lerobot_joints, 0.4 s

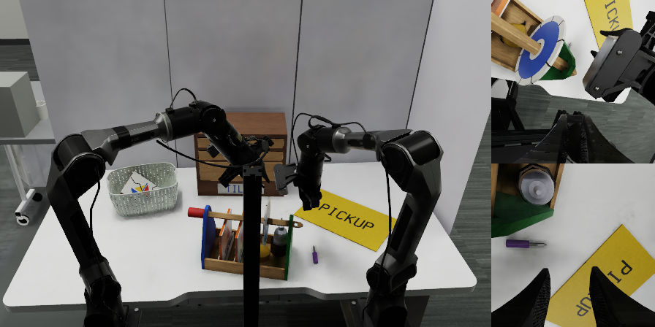R joints 34 87 -58 -11 56 -57, 269 -164 160, 23 -1 -97, 97 9 22, 32. L joints -61 84 -80 -8 55 -76, 178 -42 294, 16 -55 -82, 35 -75 56, 9. Camera -657 28 870, 84 -3 -54, -4 -100 0
{"right_j1.pos": 33.7, "right_j2.pos": 87.3, "right_j3.pos": -58.3, "right_j4.pos": -10.5, "right_j5.pos": 55.8, "right_j6.pos": -57.0, "right_grip.pos": 32, "left_j1.pos": -60.9, "left_j2.pos": 84.3, "left_j3.pos": -79.9, "left_j4.pos": -8.3, "left_j5.pos": 55.4, "left_j6.pos": -76.2, "left_grip.pos": 9}

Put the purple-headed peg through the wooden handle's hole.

{"right_j1.pos": 27.2, "right_j2.pos": 85.1, "right_j3.pos": -52.3, "right_j4.pos": -5.0, "right_j5.pos": 53.2, "right_j6.pos": -45.2, "right_grip.pos": 33, "left_j1.pos": -61.6, "left_j2.pos": 84.3, "left_j3.pos": -79.3, "left_j4.pos": -5.5, "left_j5.pos": 53.8, "left_j6.pos": -18.3, "left_grip.pos": 9}
